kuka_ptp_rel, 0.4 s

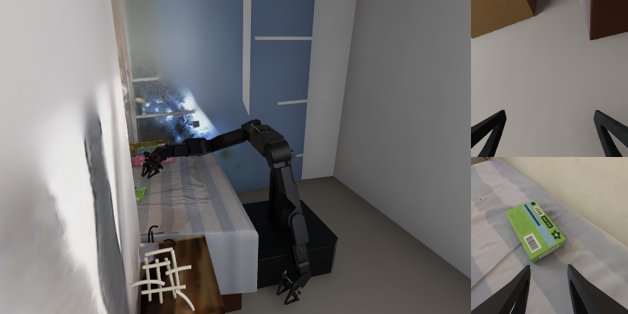R joints -69 18 54 -54 -59 19 45, 801 -57 80, 58 59 -56, 72 -70 1, 41. L joints -8 -19 7 1 -4 0 59, 156 455 -492, 79 20 -58, 0 -95 -32, 99. Torso joints 253. Base. Camera 718 1546 796, -25 -90 -37, -96 27 0

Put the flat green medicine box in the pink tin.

R: PTP_REL {A1 0.00, A2 -1.03, A3 0.12, A4 0.65, A5 0.08, A6 0.76, A7 -0.33}
R: GRIP(41.0)
